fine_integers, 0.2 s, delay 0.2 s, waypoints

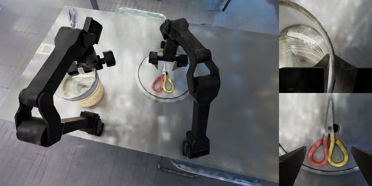R 370 -54 74, -11 1 -99, 9 -100 -2, 78. L 236 266 172, 20 22 -95, 53 -84 -9, 2. Camera -49 -9 685, 38 9 -92, 20 -98 -1
37044,-5385,7400,-31166,-1430,1677,7827,23647,26627,17248,-28423,-8054,-3770,218

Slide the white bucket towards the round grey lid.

37035,-5388,7379,-31158,-1451,1688,7934,24740,25096,16649,-28359,-8073,-4031,3840
